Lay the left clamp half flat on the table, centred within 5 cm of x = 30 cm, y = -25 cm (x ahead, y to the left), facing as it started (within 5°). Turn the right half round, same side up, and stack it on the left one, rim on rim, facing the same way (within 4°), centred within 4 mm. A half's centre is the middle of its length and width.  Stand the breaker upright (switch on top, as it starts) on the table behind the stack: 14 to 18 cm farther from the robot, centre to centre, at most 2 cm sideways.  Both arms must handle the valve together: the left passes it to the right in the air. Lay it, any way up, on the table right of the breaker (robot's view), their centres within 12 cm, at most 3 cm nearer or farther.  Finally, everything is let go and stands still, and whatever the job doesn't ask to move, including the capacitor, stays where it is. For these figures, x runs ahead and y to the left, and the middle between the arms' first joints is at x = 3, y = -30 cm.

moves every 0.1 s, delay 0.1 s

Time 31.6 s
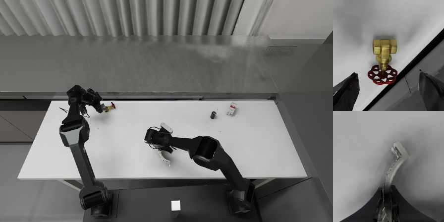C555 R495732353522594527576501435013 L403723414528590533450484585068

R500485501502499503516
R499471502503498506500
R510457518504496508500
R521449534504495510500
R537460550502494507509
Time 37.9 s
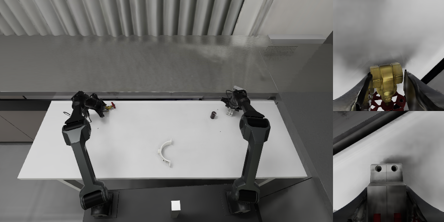C555 R604732415521592534586499448035 L403735416529589534458480589035

hold
hold
R499485501 L503487499
R498471502 L506474498499502500490
R480455505501494500490 L527464488499508500490
R460442509501488500490 L548453480500513500490
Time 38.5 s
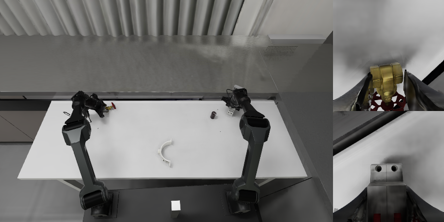C555 R603728415522592532585498448035 L404734413530590531460483590035

R436447510501480500490 L564451472502518501490
R421459507501476500490 L570457465503520501490
R415474502500473501490 L567465457503521500490
R414483498500473501490 L563471453503520499490
R415488494501473501490 L558475450503519499490
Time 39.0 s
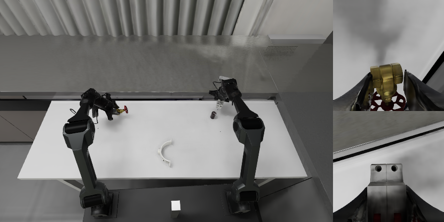C555 R574713417510593536597498477035 L431720397537591520486484598035

R415490492501473500490 L554478447502519499490
R416492487501473500490 L550482442502519499490
R416495483501473501490 L547486438502519499490
R417495477501473501490 L536491448501515499490
R418495474502473501490 L527494459501511499490
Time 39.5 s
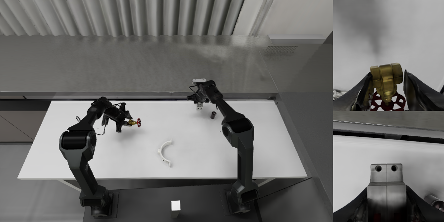C555 R541712410497593537599498514035 L452713373541590512513481597035

R419495470502473502490 L515497479500506499490
R420494467502473502490 L507499493
R422496462502474502490 L503500501
R424498459502474502490 L503501502
R435509461502477503490 L503501502
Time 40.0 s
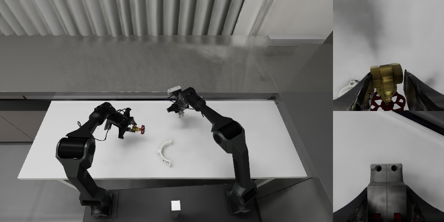C555 R511712396484593534587497549035 L455712367542590511518480596035

R445519464502480503490 L502501502
R465530478502487503490 L502501502
R481537489502493503490 L502501501
R491540497501498503490
R495541499
